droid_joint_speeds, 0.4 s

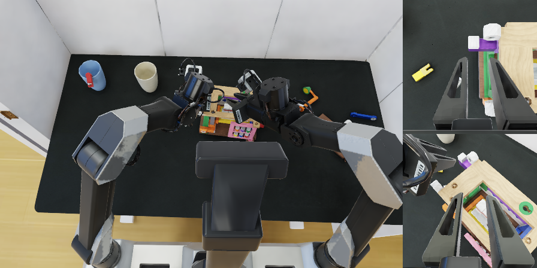R joints 39 101 -65 -12 -2 -4, 388 -39 240, 63 56 -53, 63 -77 -7, 27. L joints -40 114 -82 6 27 -19, 436 70 178, 70 -10 -70, -13 -99 2, 25. Camera -30 40 968, 39 1 -92, 1 -100 -1

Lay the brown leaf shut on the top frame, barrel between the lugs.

[-0.25, -0.01, -0.25, 0.71, -0.12, -0.24, 0.00, 0.00, 0.00, 0.00, 0.00, 0.01, -0.01, 0.73]
